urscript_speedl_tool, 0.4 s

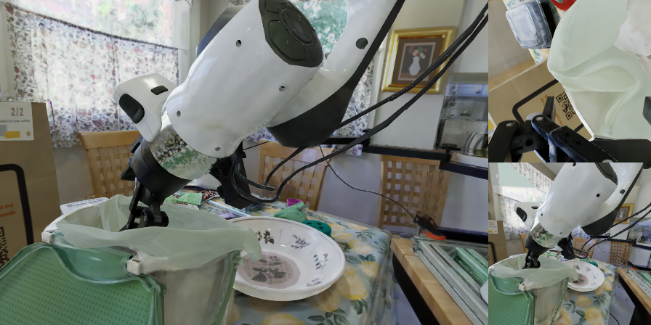R -169 166 394, -59 65 48, 24 70 -67, 89. Camera 399, 1 21 98, 100 -7 0

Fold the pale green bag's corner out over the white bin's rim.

speedl(in_tool([-0.025, 0.009, 0.068, 0.00, 0.00, 0.00]), a=5)
rq_move(0)
